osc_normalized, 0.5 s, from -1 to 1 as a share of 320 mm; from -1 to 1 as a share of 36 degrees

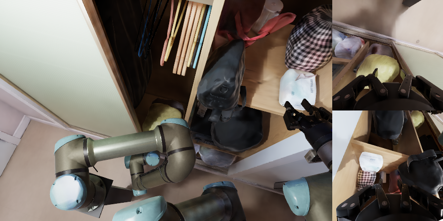R 453 -346 1403, 83 34 -44, -37 93 0, 52. L 385 151 600, 47 20 -86, -26 96 8, 75. Camera 82 -30 2010, 36 11 -93, 28 -96 0

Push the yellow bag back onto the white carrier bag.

[0.000, 0.000, 0.000, 0.000, 0.000, 0.000, -0.20, 0.005, 0.001, -0.315, 0.264, -0.262, -0.409, -0.40]
